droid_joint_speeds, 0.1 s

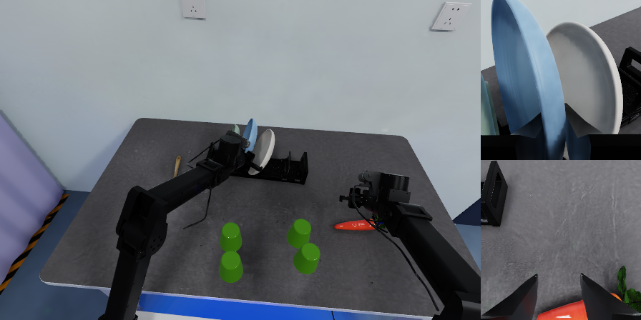R joints -5 84 61 -19 -3 -2, 417 -338 164, 73 -2 -68, -4 -100 0, 37. L joints -27 126 102 0 2 7, 575 17 167, 80 -44 -41, -51 -85 -9, 9. Camera -66 15 798, 69 4 -72, 8 -100 2

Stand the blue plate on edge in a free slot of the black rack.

[0.00, 0.00, 0.00, 0.00, 0.00, 0.00, 0.60, -0.05, 0.13, 0.03, -0.03, -0.16, 0.22, 1.00]
